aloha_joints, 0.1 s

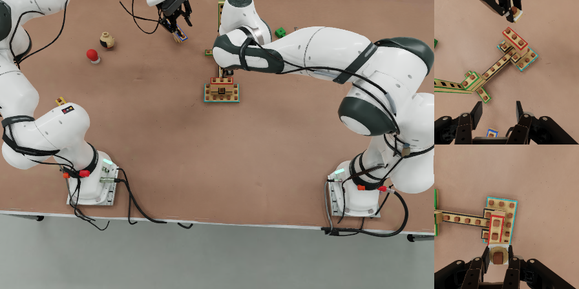R joints 97 24 -47 -109 27 129 116, 358 5 194, 0 10 -100, -98 -20 -2, 31. L joints 42 66 -92 -108 49 112 70, 515 169 249, -12 -39 -91, -77 62 -16, 56. Camera -307 -3 1138, 36 2 -93, 5 -100 -1
[0.727, 1.149, -1.608, -1.878, 0.860, 1.958, 1.229, 0.62, 1.701, 0.415, -0.817, -1.905, 0.479, 2.247, 2.030, 0.35]

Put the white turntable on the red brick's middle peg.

[0.521, 1.089, -1.444, -1.588, 0.955, 1.800, 1.430, 0.62, 1.618, 0.605, -0.786, -1.721, 0.526, 2.117, 2.173, 0.00]
